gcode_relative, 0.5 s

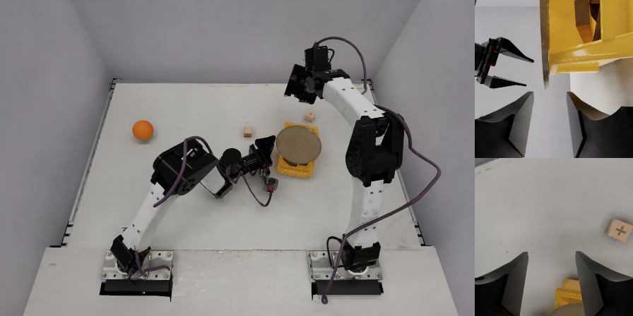R 551 -188 142, 67 11 -74, -16 -95 -28, 55. L 390 -107 80, 45 -89 -2, -2 1 -100, 41. Camera -115 15 870, 49 0 -87, 0 -100 0

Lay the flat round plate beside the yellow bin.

T1 G91 G1 X0.0 Y0.0 Z0.0 A0.0 B0.0 C0.0 S55.9
T2 G91 G1 X-2.0 Y-13.6 Z-0.2 A0.0 B0.0 C0.0 S40.2
